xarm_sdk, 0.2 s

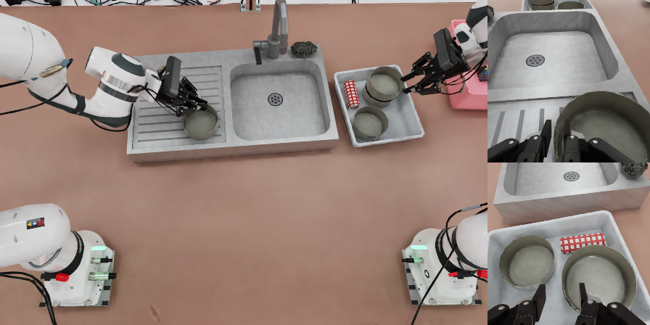R 515 -483 140, 2 61 -79, 100 -4 0, 43. L 463 172 110, -1 -76 -64, -100 1 0, 19. Camera -99 33 1037, 36 1 -93, 0 -100 -1
right.set_servo_cartesian([514.7, -483.5, 139.9, -179.9, -37.8, 87.7])
right.set_gripper_position(410)
left.set_servo_cartesian([463.1, 171.8, 110.5, -179.7, -49.9, -91.1])
left.set_gripper_position(179)

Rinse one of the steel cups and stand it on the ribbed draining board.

right.set_servo_cartesian([515.3, -466.5, 113.9, -180.0, -37.9, 87.5])
right.set_gripper_position(409)
left.set_servo_cartesian([462.7, 172.5, 111.2, -179.8, -49.9, -91.4])
left.set_gripper_position(407)
